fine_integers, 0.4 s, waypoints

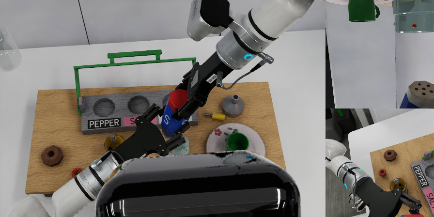R 353 -27 334, -6 54 -84, 96 -20 -20, 60. L 343 -14 280, 52 -83 20, 85 53 -1, 48. Camera -26 35 971, 50 -4 -87, -7 -100 0
35332,-2714,33380,-20785,-15992,-3948,5968,34344,-1385,28018,6836,12506,-8474,4800

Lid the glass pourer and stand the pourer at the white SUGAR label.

35689,-5043,35979,-20877,-15899,-4013,6080,34444,-1284,27827,6836,12540,-8437,357
